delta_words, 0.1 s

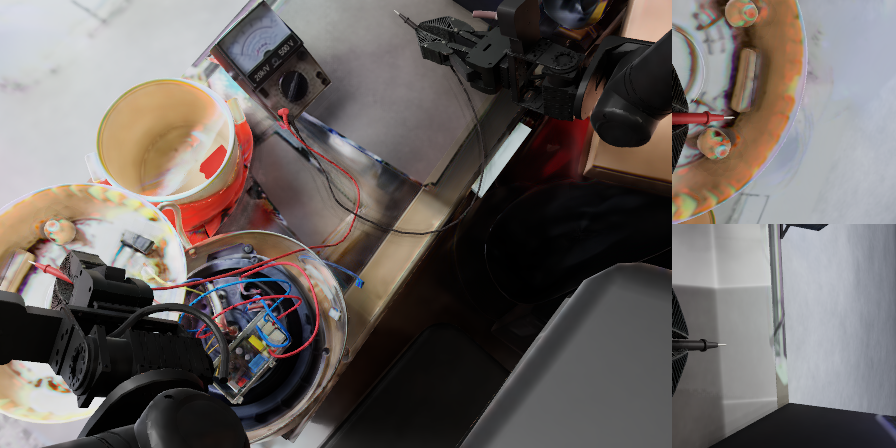R 136 833 563, -67 41 62, 68 0 73, 8. L -286 639 131, -58 69 42, 31 -29 90, 8. Camera 907, 0 96 29, 100 0 0

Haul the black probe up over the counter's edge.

R right 5 down 23 away 4 tipnear 1 tipright 1 close 8 L left 2 down 27 near 4 tipnear 1 tipleft 1 close 8
